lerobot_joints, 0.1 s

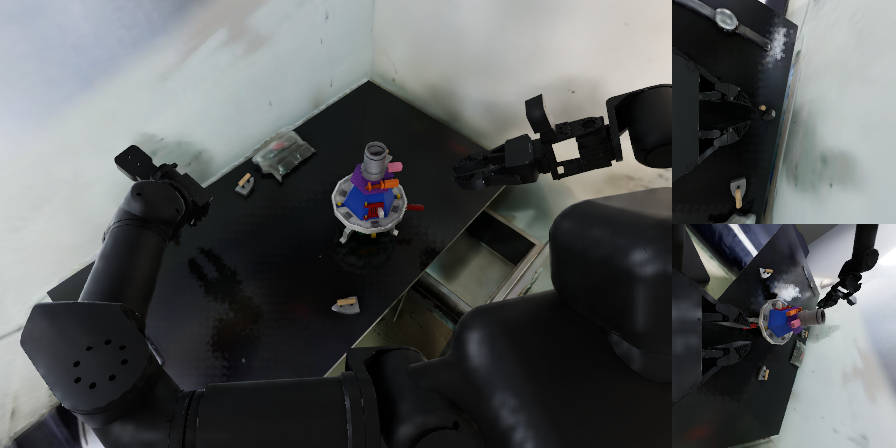R joints 63 -114 -70 -131 -95 30 4, 419 -44 181, 35 74 -58, 91 -42 0, 25. L joints 42 101 38 -90 146 27 58, 498 571 81, 39 32 -86, 68 -73 3, 27. Camera -29 326 767, 54 -12 -83, -21 -98 1
{"right_j1.pos": 63.3, "right_j2.pos": -113.5, "right_j3.pos": -70.4, "right_j4.pos": -131.1, "right_j5.pos": -94.8, "right_j6.pos": 30.4, "right_j7.pos": 3.9, "right_grip.pos": 27, "left_j1.pos": 42.3, "left_j2.pos": 100.7, "left_j3.pos": 38.0, "left_j4.pos": -90.3, "left_j5.pos": 145.7, "left_j6.pos": 27.2, "left_j7.pos": 57.8, "left_grip.pos": 29}

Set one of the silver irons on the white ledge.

{"right_j1.pos": 63.3, "right_j2.pos": -113.5, "right_j3.pos": -70.4, "right_j4.pos": -131.1, "right_j5.pos": -94.8, "right_j6.pos": 30.4, "right_j7.pos": 3.9, "right_grip.pos": 28, "left_j1.pos": 44.2, "left_j2.pos": 102.9, "left_j3.pos": 37.5, "left_j4.pos": -87.8, "left_j5.pos": 147.2, "left_j6.pos": 26.1, "left_j7.pos": 57.1, "left_grip.pos": 31}
